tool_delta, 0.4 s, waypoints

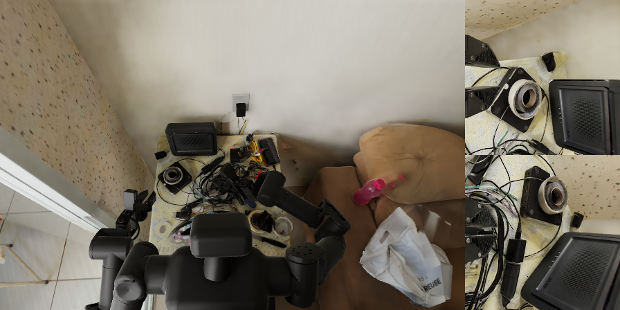R -75 1203 541, -61 64 46, 60 0 80, 11. L -366 1177 456, 14 59 80, 99 0 -17, 26. Camera 1302, 0 87 48, 100 0 0

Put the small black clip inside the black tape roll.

R593426618514514489489 L500500500500500500501
